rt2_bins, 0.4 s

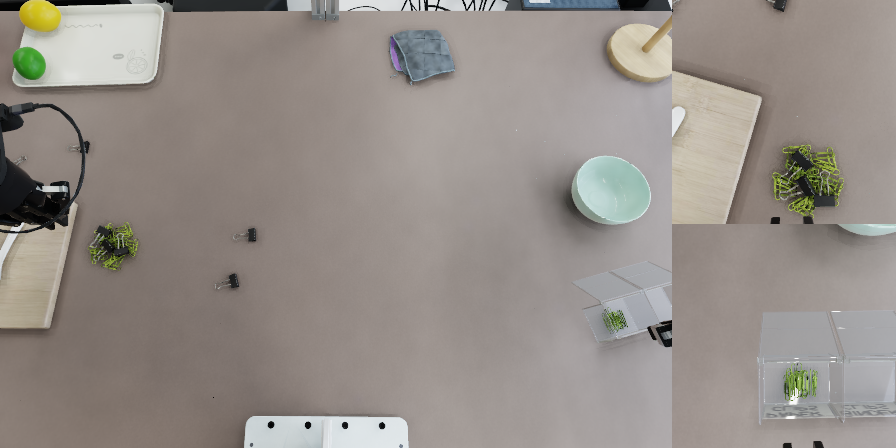R 247 -511 117, 0 0 -100, 25 -97 0, 18. L 422 427 143, 0 0 -100, 25 -97 0, 18. Camera 181 -11 785, 34 -1 -94, -1 -100 1

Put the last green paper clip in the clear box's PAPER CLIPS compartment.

0 119 125 129 128 128 128 204 128 128 128 128 128 128 204
